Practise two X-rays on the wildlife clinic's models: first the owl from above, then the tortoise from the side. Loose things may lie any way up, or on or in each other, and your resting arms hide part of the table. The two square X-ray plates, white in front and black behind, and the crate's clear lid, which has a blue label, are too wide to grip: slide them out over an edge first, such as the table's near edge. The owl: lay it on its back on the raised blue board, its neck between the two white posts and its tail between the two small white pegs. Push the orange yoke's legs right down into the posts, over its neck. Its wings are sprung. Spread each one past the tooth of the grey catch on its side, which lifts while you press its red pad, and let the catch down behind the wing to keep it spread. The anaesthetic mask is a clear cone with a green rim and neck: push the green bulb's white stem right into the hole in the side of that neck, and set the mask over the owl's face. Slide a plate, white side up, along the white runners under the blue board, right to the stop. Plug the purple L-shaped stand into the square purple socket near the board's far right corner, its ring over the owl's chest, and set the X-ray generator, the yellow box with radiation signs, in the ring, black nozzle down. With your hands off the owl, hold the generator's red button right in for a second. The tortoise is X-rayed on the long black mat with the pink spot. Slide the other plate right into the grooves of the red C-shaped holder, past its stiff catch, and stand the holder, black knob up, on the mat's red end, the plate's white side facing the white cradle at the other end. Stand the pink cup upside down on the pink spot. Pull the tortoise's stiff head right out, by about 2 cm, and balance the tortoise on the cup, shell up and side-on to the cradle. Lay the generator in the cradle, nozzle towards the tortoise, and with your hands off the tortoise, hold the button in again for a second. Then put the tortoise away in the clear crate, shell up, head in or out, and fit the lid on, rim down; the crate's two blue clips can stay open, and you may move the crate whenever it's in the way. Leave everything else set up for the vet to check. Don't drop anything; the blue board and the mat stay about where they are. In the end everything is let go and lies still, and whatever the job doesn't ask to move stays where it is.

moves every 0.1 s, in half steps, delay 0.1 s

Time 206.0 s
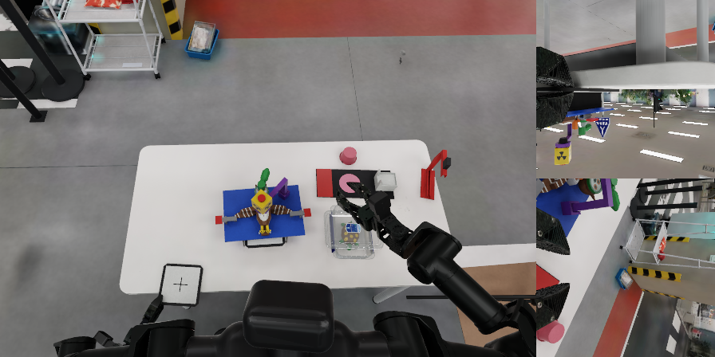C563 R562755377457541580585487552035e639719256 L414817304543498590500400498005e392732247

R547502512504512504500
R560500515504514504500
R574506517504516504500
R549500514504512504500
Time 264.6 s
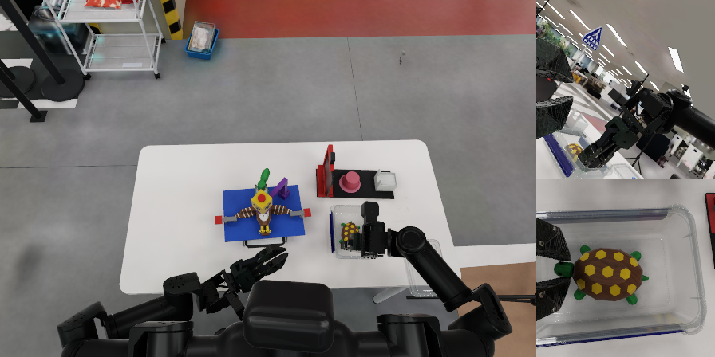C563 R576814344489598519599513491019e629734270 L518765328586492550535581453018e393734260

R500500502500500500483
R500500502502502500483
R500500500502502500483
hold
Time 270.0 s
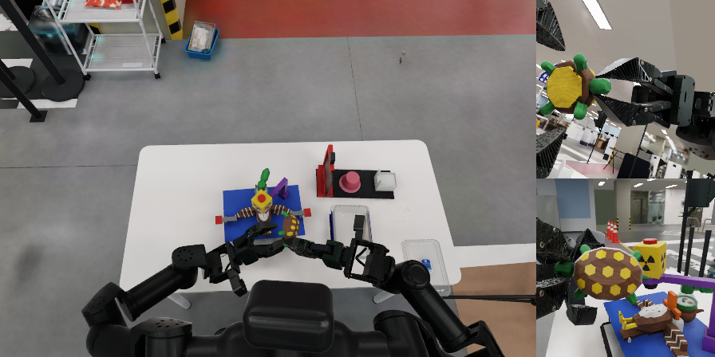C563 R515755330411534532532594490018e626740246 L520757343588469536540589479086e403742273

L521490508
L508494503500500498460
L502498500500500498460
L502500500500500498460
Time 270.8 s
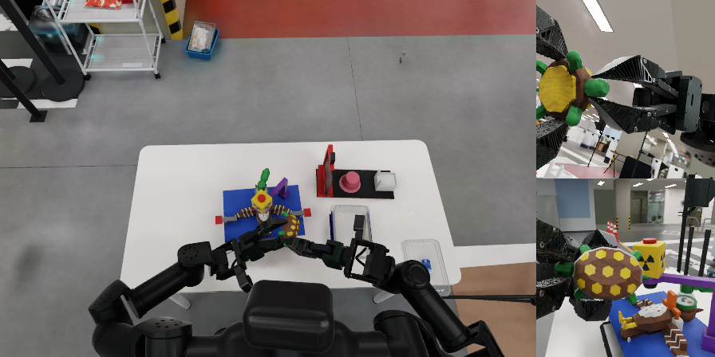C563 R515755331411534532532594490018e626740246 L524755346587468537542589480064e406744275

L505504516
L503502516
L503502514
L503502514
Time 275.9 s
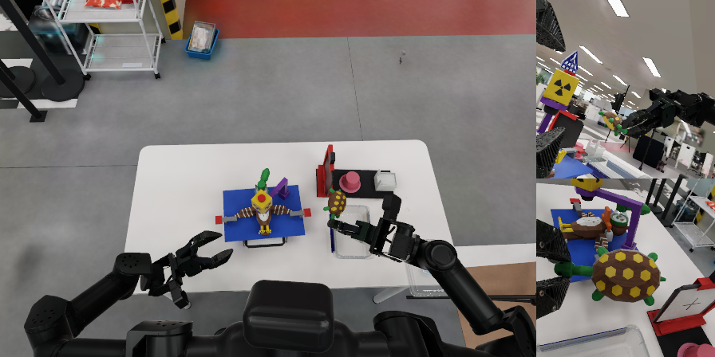C563 R553771352444569545574566491018e637724255 L477759336589482542531591473085e385717262

R543522534500498480490
R556524547500498476490
R537516531499500484490
R531514535496496482490
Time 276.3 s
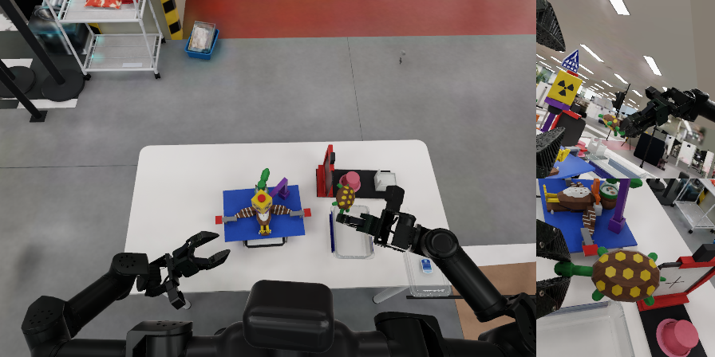C563 R562776358453577544583556491018e638721262 L476759336589483542530591473085e384715261

R536522545494492478490
R544518560496492476490
R536518563494492478490
R530518564490488479490
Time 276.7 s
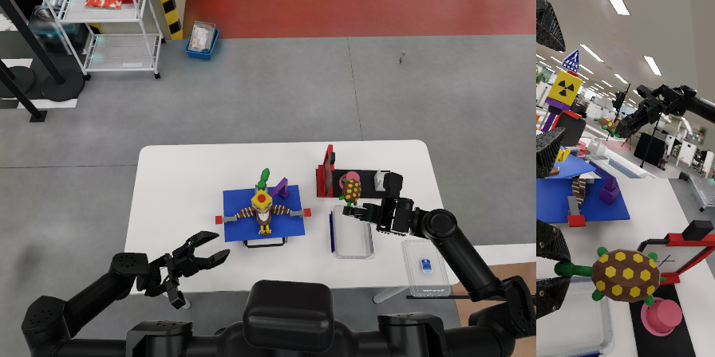C563 R570781365463584539590543492018e636721272 L475759336589483542530591473085e384715261

R524514560490490483490
R522512562490490483490
R526518564488486479490
R517512559488488483490
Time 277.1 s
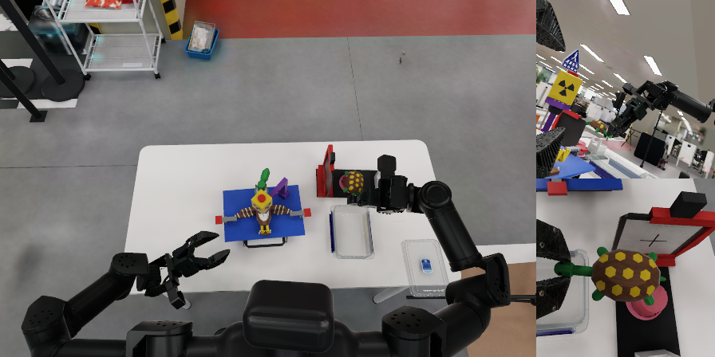C563 R577786377475593528596527498018e626724291 L475760336589483542530591473085e384715261

R517510559488488483490
R521516556488488483490
R515510553491490485490
R503500534495494492490e464452547
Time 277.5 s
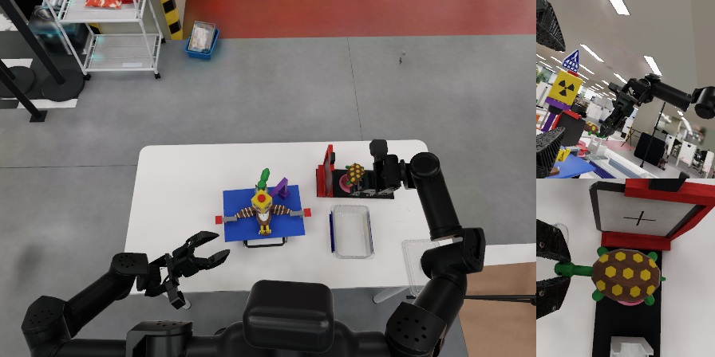C563 R583791388486597518599514504018e613719309 L475760336589483542530591473085e384715261

R498508518498496496490e486466523
R513524509497498494490
R511528505497500494490
R499520506
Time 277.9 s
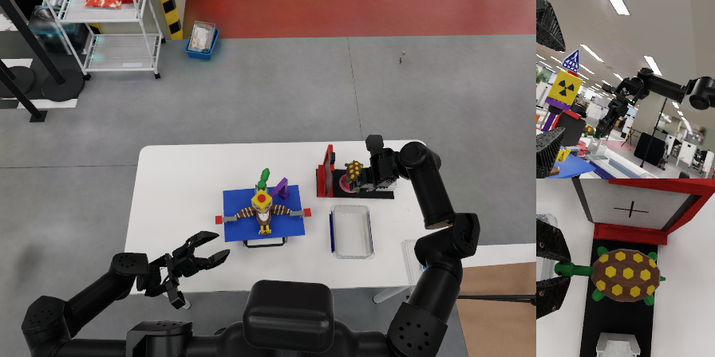C563 R584793391489598516599511506018e609713315 L475760336589483542530591473085e384715261

R499516506498498498490
R502514504e495482511
R498510504e499482508
R510512503
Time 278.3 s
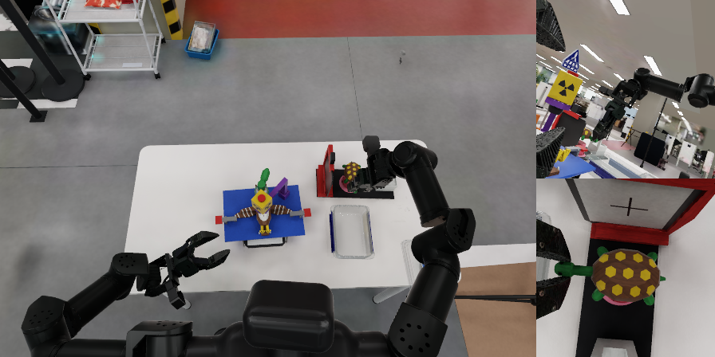C563 R583798392489598514599510507018e606712317 L475760336589483542530591473085e384715261

R510514503500498496490
R504508504
R496500502
hold
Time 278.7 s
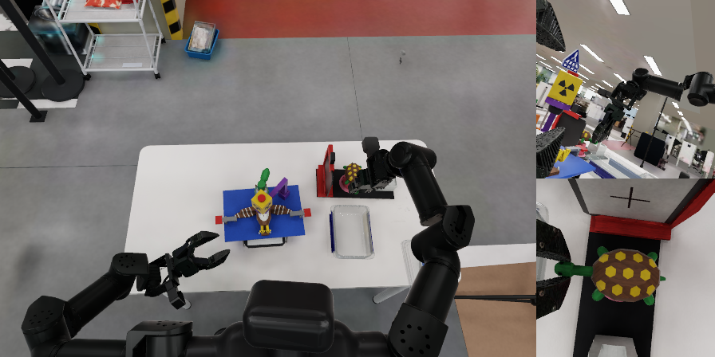C563 R584800393491599514599508508018e605711318 L475760336589483542530591473085e384715261

hold
hold
R500508502
R500514502500502502490
R500516498
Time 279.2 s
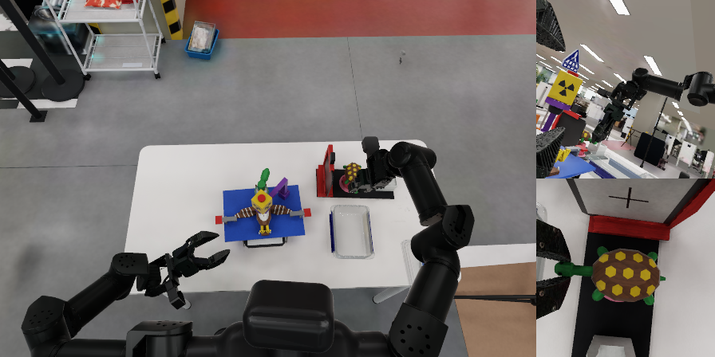C563 R584800393490598514599509508018e605711318 L475760336589483542530591473085e384715261

R500518496
R500516498
R500512498
R500508498
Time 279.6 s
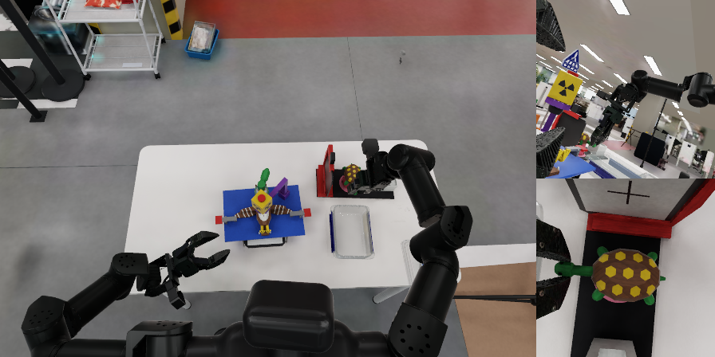C563 R584803393490598514599509507018e605712318 L475760336589483542530591473085e384715261

R500508498
R500508500e504490502
R500506498e504490502
R510504495
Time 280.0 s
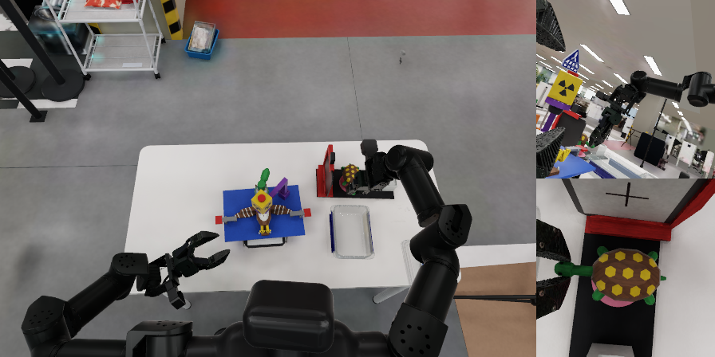C563 R583804393489598515599510507018e605712318 L475760336589483542530591473085e384715261

R508502497500502498516
R506502497500502500516
R504502498500500500514
R502502500500500500506
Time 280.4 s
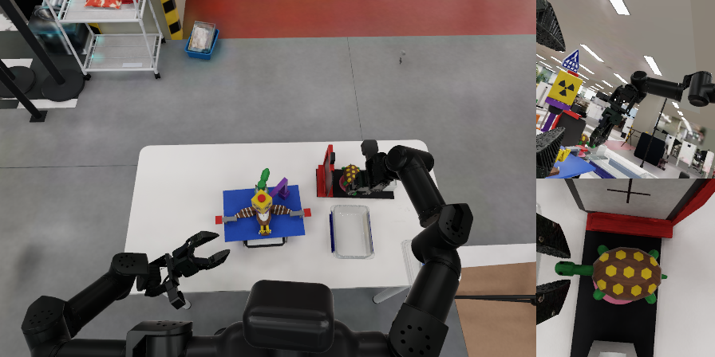C563 R584804393490598514599509506029e605711318 L475760336589483542530591473085e384715261

hold
hold
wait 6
R503460494
R505422488
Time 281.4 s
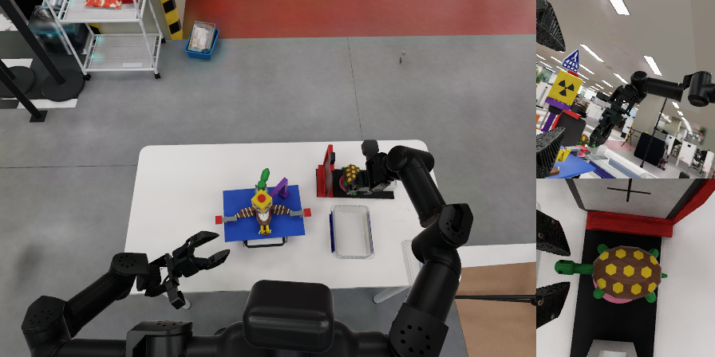C563 R584804393490598515599510506032e605711318 L475760336589483542530591473085e384715261

R483424488514500501538
R456448484524500500538
R443472465522498500529
R464484475514498501512
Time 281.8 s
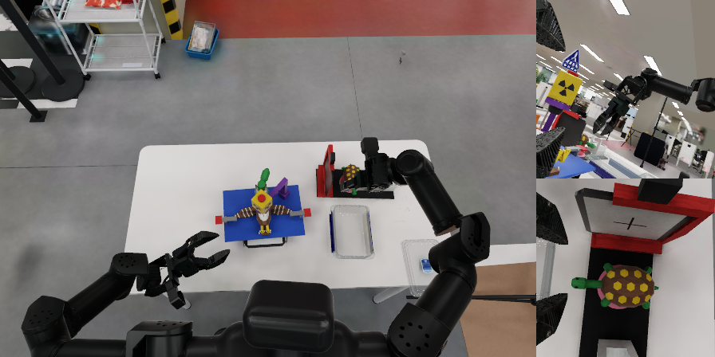C563 R578791390490597524599508506062e616712309 L475760336589483542530591473085e384715261

R462484477516498501500
R452478478522500500500
R435476468524496502500
R458484476516498501500
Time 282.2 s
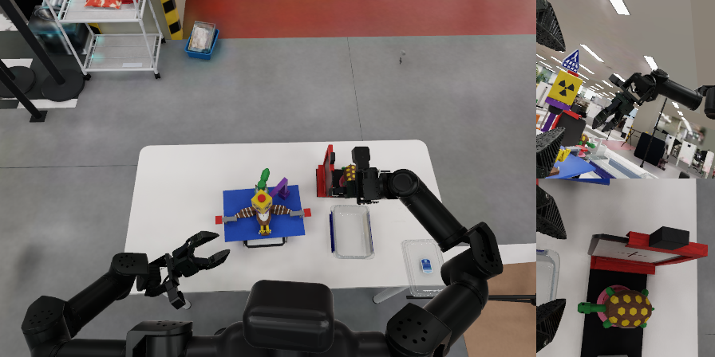C563 R568787386490592537599508508069e623716301 L475760336589483542530591473085e384715261

R458484476516498499500
R448478479522500498500
R431476470524498502500
R454484476516498501500
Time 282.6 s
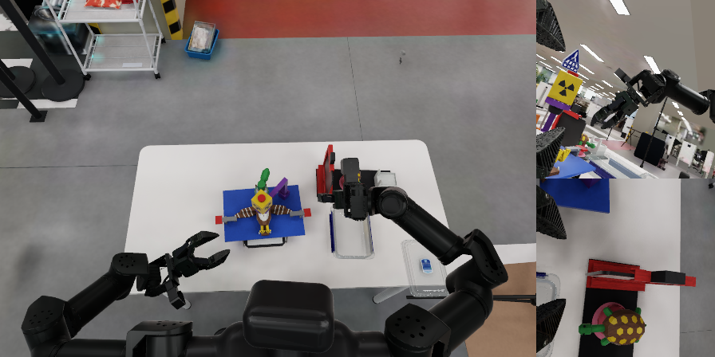C563 R560783382491587548599506508069e626718296 L475760336589483542530591473085e384715261

R456484476516496501500
R448476479524496502500
R435478468524494504500
R435480466527492506500
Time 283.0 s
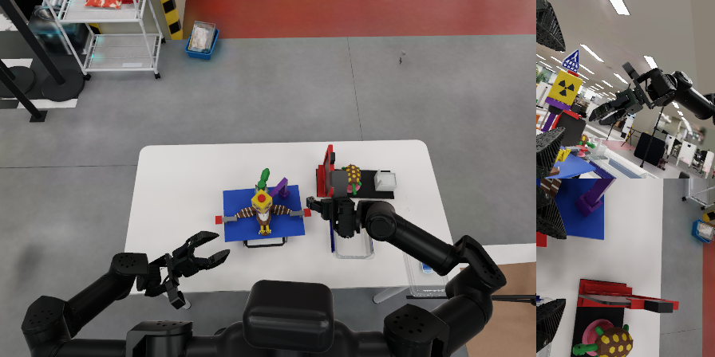C563 R548778378489577563599505511069e626723292 L475760336589483542530591473085e384715261

R431478466531488507500
R449488470521490506500
R455490472519488508500e499526470
R450480478529484509500e503528464
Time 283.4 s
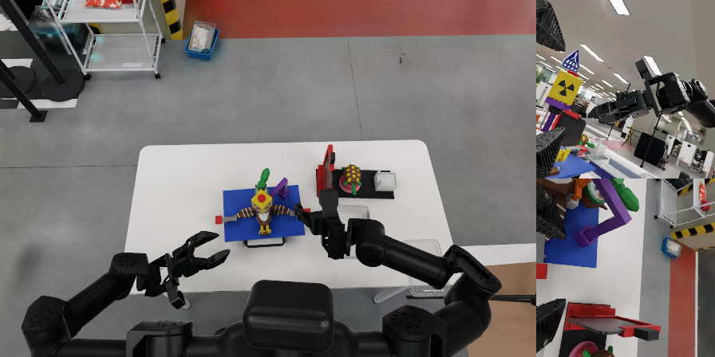C563 R537774373482563576598506518069e626727288 L475760336589483542530591473085e384715261

R445484469531482511500
R451488468529480513500
R459492470527478514500
R466494475527478512500
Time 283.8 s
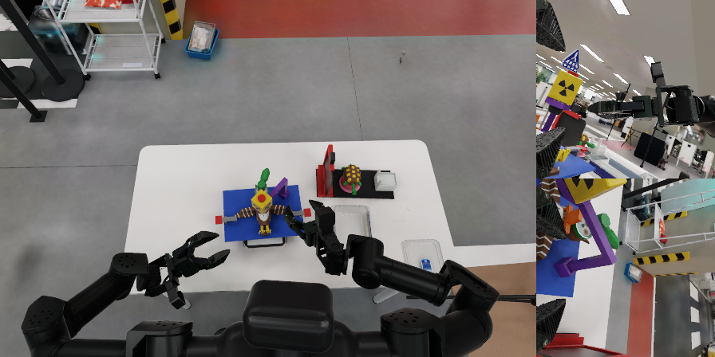C563 R526768370466541585594509533069e627732280 L475760336589483542530591473085e384715261

R470498477527478512500
R474498478527478512500
R476500480525480512500
R474498482525480512500
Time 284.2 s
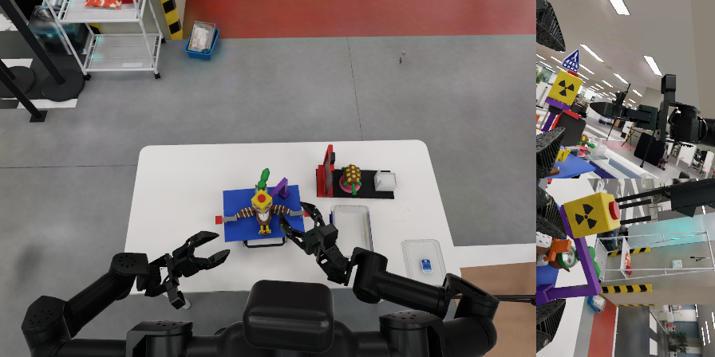C563 R519765365449518584586509550069e628734275 L475760336589483542530591473085e384715261

R470496483527478512500
R470494483527478512500
R485502491515488507500
R487502493514490505500
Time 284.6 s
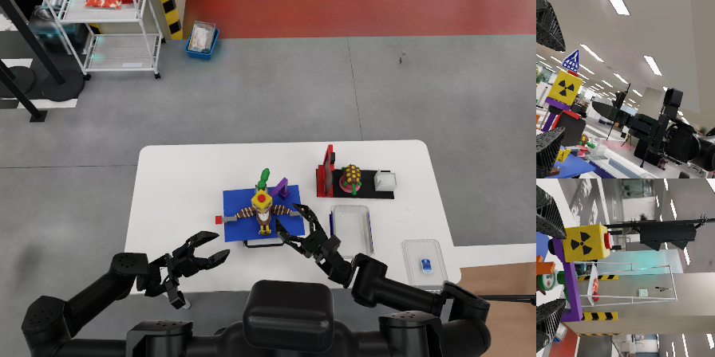C563 R514763362436498577577505564069e625738273 L475760336589483542530591473085e384715261

R481490490519486508500
R481496492517486509500
R489500495510492503500
R492500497508494501500
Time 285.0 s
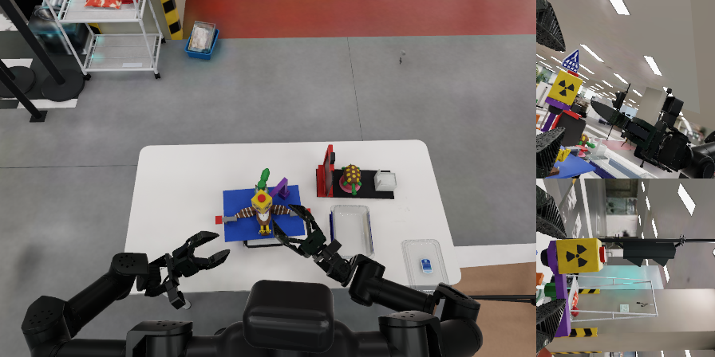C563 R510761360431486571571501570069e622742273 L475760336589483542530591473085e384715261

R487494493511492505500
R488494495512490505500e478522498
R486496495512490505500
R490494497511492505500
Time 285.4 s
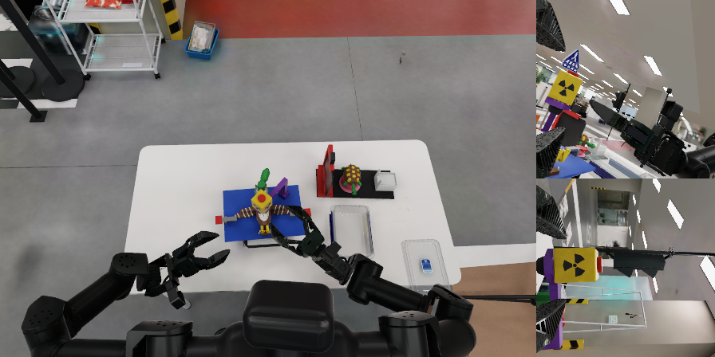C563 R508760358427479565566498575069e619745273 L475760336589483542530591473085e384715261

R494498499506496503500
hold
hold
hold
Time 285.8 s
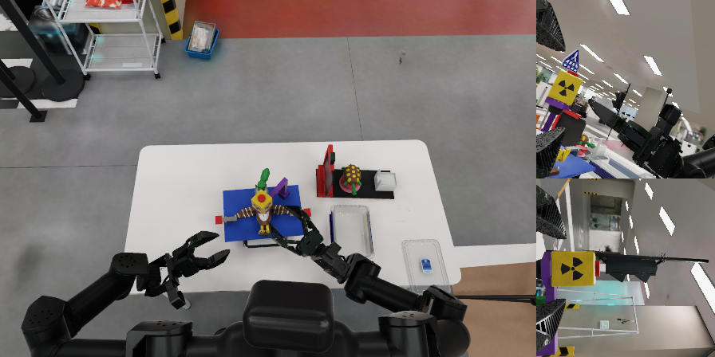C563 R507760358426475562565497576069e616747273 L475760336589483542530591473085e384715261

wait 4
R485494511
R472488523
R470486525
R476488520
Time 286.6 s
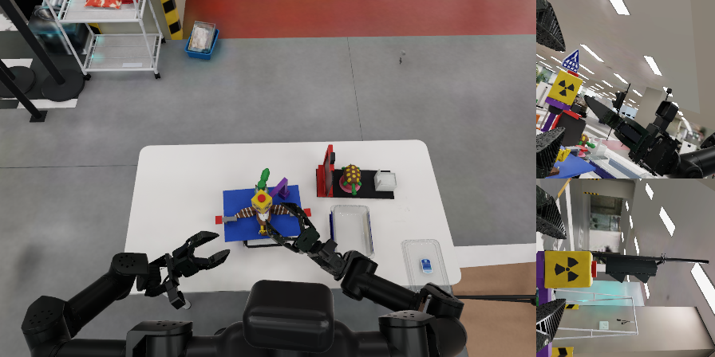C563 R504759361425475562565496576069e614748275 L475760336589483542530591473085e384715261

R485494513
R489496511
R489498511
R487496511
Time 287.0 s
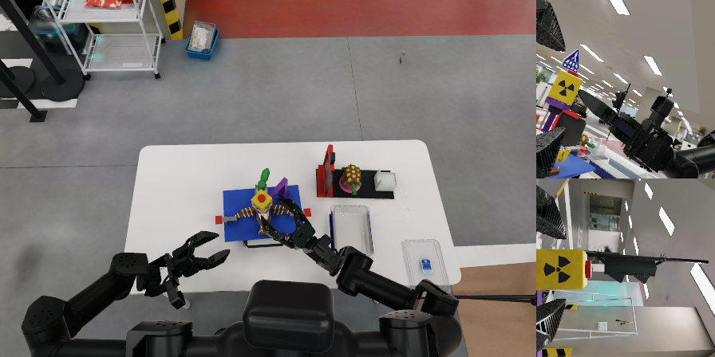C563 R500758363426475562565496576069e612749277 L475760336589483542530591473085e384715261

R489496511
R489496511
R489498511
R493498509
